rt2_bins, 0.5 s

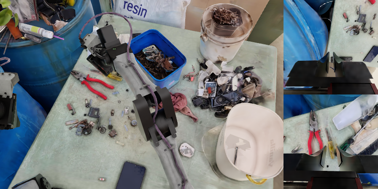R 506 126 65, 38 55 -74, 89 -45 11, 36. L 190 327 181, 42 0 -91, 0 -100 0, 13. Camera -25 -88 815, 49 5 -87, 11 -99 0

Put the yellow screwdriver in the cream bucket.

0 128 128 127 128 128 127 146 128 128 128 128 128 128 217
